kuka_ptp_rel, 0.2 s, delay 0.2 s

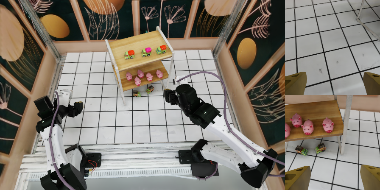R joints 41 50 50 -33 24 15, 266 -175 258, 85 17 -51, 19 -98 0, 59. L joints 27 48 35 -32 34 27, 262 334 173, 79 -22 -58, -26 -96 2, 67. Camera -178 -9 967, 51 -2 -86, -3 -100 0

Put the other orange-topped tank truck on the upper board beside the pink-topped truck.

R: PTP_REL {A1 -8.99, A2 -3.70, A3 -4.30, A4 0.45, A5 -7.38, A6 -4.65}
R: GRIP(58.5)
L: GRIP(67.8)
